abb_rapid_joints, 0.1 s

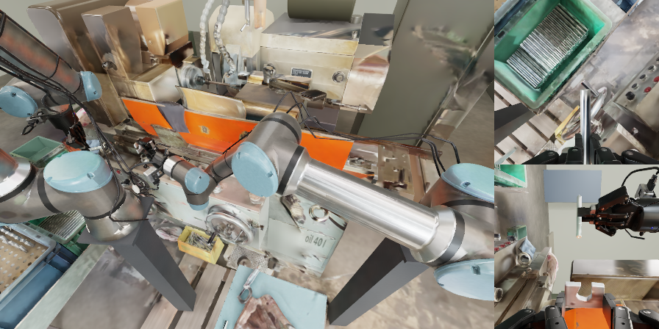R joints 157 -9 57 -229 -99 90, 288 467 340, 54 84 0, 0 0 100, 46. L joints 111 -96 142 -136 -90 86, 262 677 344, 0 0 -100, 91 42 0, 11. Camera -330 1 887, 70 8 -71, 8 -100 -4
T_ROB_R: MoveAbsJ [156.8,-8.8,57.4,-228.5,-99.4,90.0], vmax, fine, tool0;
T_ROB_R: g_MoveTo 45.7;
T_ROB_L: MoveAbsJ [110.7,-95.5,141.6,-136.0,-90.0,85.9], vmax, fine, tool0;
T_ROB_L: g_MoveTo 11.3;

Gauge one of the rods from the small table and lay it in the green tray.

T_ROB_R: g_MoveTo 5.2;
T_ROB_L: MoveAbsJ [127.7,-79.0,137.6,-148.5,-90.0,80.3], vmax, fine, tool0;
T_ROB_L: g_MoveTo 0.0;
